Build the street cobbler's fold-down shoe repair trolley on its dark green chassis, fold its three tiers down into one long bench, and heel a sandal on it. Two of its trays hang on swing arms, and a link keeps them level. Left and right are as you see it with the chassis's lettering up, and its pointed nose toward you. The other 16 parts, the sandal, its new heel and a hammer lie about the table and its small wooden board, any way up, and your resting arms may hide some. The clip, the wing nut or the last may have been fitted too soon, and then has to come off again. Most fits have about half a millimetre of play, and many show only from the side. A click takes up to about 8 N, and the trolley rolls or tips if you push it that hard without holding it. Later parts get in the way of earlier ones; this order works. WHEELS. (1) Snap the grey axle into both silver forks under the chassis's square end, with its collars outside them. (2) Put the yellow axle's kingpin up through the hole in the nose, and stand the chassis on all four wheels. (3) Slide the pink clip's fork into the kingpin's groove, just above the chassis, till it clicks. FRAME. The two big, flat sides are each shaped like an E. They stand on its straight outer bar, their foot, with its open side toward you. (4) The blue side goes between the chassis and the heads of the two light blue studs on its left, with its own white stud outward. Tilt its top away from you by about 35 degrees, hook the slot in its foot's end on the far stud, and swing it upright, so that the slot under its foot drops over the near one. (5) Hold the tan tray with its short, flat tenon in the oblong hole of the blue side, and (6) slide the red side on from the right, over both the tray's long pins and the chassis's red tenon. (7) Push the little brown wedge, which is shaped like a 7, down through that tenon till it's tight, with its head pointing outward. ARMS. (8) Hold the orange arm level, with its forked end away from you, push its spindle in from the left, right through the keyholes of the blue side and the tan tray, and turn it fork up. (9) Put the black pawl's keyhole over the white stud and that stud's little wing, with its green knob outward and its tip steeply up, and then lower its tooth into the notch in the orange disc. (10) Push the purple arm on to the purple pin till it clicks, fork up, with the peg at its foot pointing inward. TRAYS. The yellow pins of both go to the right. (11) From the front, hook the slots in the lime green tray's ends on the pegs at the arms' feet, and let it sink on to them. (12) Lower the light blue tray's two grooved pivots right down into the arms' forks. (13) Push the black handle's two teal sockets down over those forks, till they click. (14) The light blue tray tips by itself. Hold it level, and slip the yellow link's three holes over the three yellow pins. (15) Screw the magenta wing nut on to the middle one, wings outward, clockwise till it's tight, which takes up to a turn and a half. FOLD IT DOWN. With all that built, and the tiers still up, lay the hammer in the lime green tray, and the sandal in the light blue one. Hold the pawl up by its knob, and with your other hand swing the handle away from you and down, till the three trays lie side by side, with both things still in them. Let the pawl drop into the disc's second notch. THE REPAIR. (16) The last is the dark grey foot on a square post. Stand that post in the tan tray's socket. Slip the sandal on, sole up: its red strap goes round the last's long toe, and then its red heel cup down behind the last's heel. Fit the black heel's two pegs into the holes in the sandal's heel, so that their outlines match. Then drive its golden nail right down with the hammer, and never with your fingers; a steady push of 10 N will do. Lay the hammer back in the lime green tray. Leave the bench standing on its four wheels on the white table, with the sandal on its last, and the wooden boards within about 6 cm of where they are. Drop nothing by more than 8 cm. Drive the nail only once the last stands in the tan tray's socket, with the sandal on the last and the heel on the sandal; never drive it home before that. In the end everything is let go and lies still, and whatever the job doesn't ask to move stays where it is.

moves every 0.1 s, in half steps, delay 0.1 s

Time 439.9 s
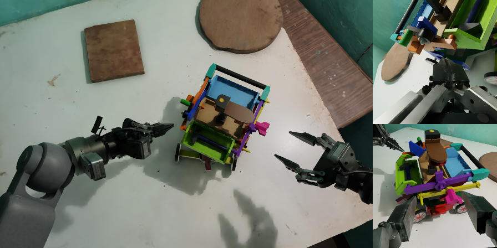C571 R549681299431546556558490581060e670621202 L491696316580541544509564424003e403663197

L516502501e526538500
L510498501e524534498
L506494502
L500496504
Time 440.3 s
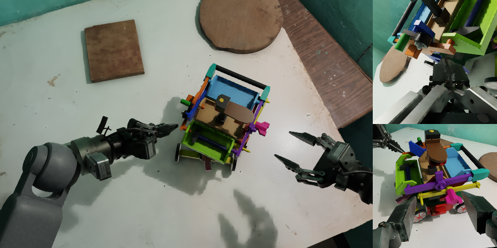C571 R549681299431546556558490581060e670621202 L493697316580541544509564424003e406667197

hold
hold
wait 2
L506500496
L512500495
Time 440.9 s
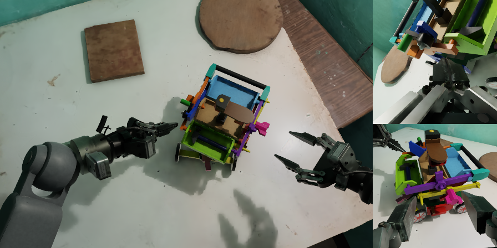C571 R549681299431546556558490581060e670621202 L493697316580541544509565424003e406668197

L510498495
L508500495e519524493
L506500496e523528492
L506496496
